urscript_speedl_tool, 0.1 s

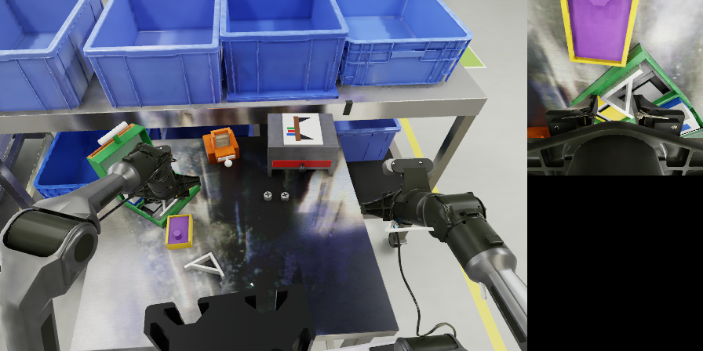R 260 576 424, -4 76 65, -100 0 -5, 20. L -232 699 537, -8 94 34, -97 0 -23, 47. Camera 739, 0 76 66, 100 0 0

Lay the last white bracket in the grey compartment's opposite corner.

speedl(in_tool([0.000, 0.000, 0.000, 0.00, 0.00, 0.00]), a=5) # right
rq_move(195) # right
speedl(in_tool([0.004, -0.003, -0.021, 0.00, 0.06, 0.02]), a=5) # left
rq_move(114) # left
